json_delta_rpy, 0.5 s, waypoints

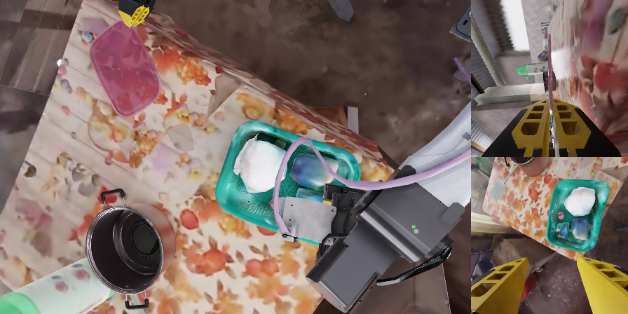R -417 -140 69, -48 28 -83, 83 45 -33, 69. L -332 493 -127, -100 -7 -7, 7 -1 -100, 2. Camera -211 -134 696, -28 27 -92, 47 -80 -38

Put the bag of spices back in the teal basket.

{"right": {"position": {"x": 20.5, "y": -17.7, "z": 59.4}, "rotation": {"roll": 2.0, "pitch": 10.7, "yaw": 5.9}}, "left": {"position": {"x": 0.1, "y": 0.0, "z": 0.1}, "grip": 0.00}}
